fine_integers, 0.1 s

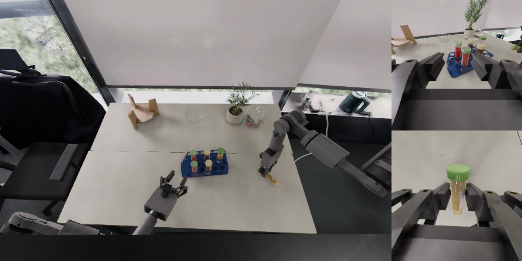R 511 -338 54, -7 -10 -99, 65 -76 3, 27. L 451 93 151, 86 -36 -36, -38 -92 0, 52. Base. Camera 108 0 945, 60 2 -80, 0 -100 -2
51142,-33814,5403,28805,10672,-1525,2655,45111,9261,15086,23756,-4709,16304,5193,0,0,0

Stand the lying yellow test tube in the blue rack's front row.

50225,-31750,7155,29380,10168,318,1332,45122,9247,15091,23739,-4734,16312,5230,-2,0,-1
